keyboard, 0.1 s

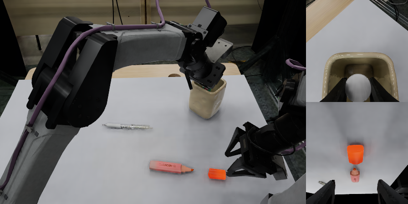R 179 512 318, -52 85 6, -14 -1 -99, 47. L 158 461 555, 42 79 45, 73 0 -69, 24. Camera 578, 0 70 71, 100 0 0

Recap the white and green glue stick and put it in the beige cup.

R> x1 L> f3 x24
